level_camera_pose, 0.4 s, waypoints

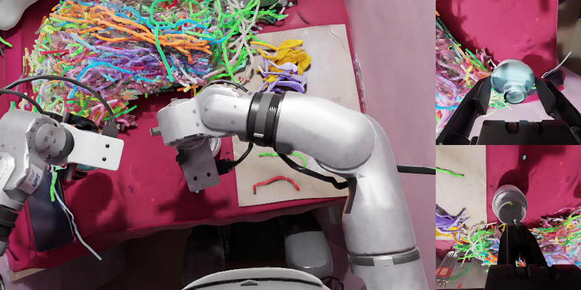R -102 594 97, -11 99 9, -96 -9 -28, 2. L -282 585 68, -1 100 -1, -19 -1 -98, 67. Camera 718, -10 99 13, 100 10 0
R474648274489599509404491472002 L429646267499600499481499402067

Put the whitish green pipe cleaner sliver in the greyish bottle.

R474653275489599509405492471000 L429646267499600499480499402055
